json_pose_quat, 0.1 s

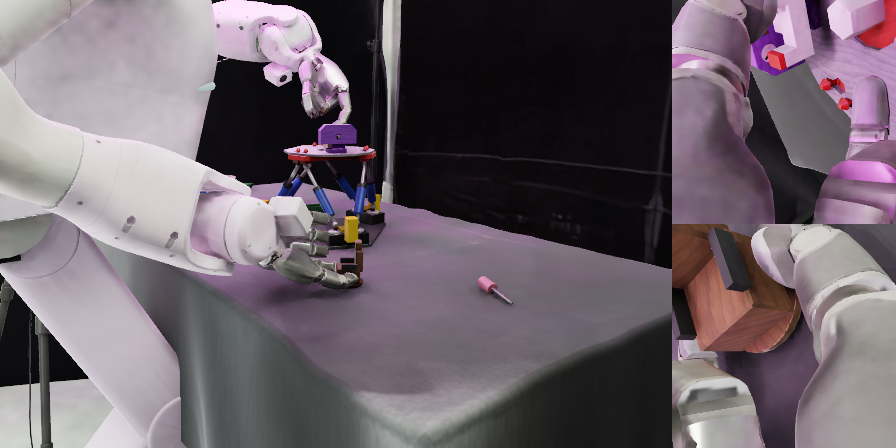R 268 -264 19, 83 -47 -30, -52 -85 -11, 30, tips -50 -78 196, -49 -117 196, -27 -78 95, -8 -80 90, 11 -87 79. L 440 48 217, -57 -46 -68, 80 -13 -59, 49, tips -55 65 196, -54 126 196, -30 81 94, -8 84 90, 10 90 79. Camera -225 -891 267, 58 78 -22, 80 -60 0
{"right": {"position": [0.268, -0.264, 0.019], "rotation": [0.117, 0.767, -0.250, 0.580], "gripper": 0.030, "thumb": [-0.050, -0.078, 0.196], "index": [-0.049, -0.117, 0.196], "middle": [-0.027, -0.078, 0.095], "ring": [-0.008, -0.080, 0.090], "little": [0.011, -0.087, 0.079]}, "left": {"position": [0.440, 0.048, 0.217], "rotation": [0.052, -0.638, -0.659, 0.396], "gripper": 0.049, "thumb": [-0.055, 0.065, 0.196], "index": [-0.054, 0.126, 0.196], "middle": [-0.030, 0.081, 0.094], "ring": [-0.008, 0.084, 0.090], "little": [0.010, 0.090, 0.079]}}

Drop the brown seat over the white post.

{"right": {"position": [0.276, -0.259, 0.025], "rotation": [0.105, 0.765, -0.243, 0.587], "gripper": 0.000, "thumb": [-0.051, -0.078, 0.196]}, "left": {"rotation": [0.051, -0.638, -0.659, 0.396], "gripper": 0.052, "thumb": [-0.055, 0.066, 0.196], "index": [-0.054, 0.125, 0.196]}}
